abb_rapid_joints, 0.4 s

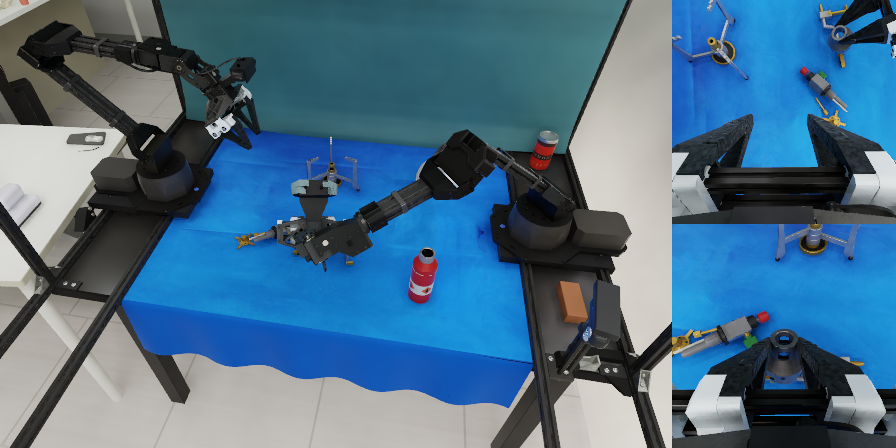R joints 31 51 -34 -57 95 118, -120 52 85, 83 22 -52, 22 -97 -5, 27. L joints -1 -43 48 0 49 1, -1 212 227, 0 -58 -81, -100 2 -1, 55. Camera -819 -128 792, 70 13 -70, 17 -99 -1
T_ROB_R: MoveAbsJ [31.0,51.3,-33.7,-56.7,94.5,118.0], vmax, fine, tool0;
T_ROB_R: g_MoveTo 27.1;
T_ROB_L: MoveAbsJ [-0.8,-42.5,48.5,-0.3,48.5,1.4], vmax, fine, tool0;
T_ROB_L: g_MoveTo 55.0;

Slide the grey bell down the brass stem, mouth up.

T_ROB_R: MoveAbsJ [31.2,50.3,-34.2,-57.3,94.6,117.8], vmax, fine, tool0;
T_ROB_R: g_MoveTo 0.0;
